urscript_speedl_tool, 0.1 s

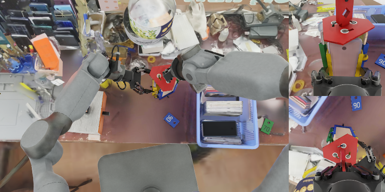R 83 1002 350, -22 93 29, -78 1 -62, 10. L 42 1158 352, 81 59 -3, -4 0 -100, 79. Camera 1228, 0 97 25, 100 0 0

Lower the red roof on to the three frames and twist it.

speedl(in_tool([0.001, 0.002, 0.004, 0.00, 0.00, 0.00]), a=5) # right
rq_move(255) # right
speedl(in_tool([0.000, 0.000, 0.000, 0.00, 0.00, 0.00]), a=5) # left
rq_move(148) # left
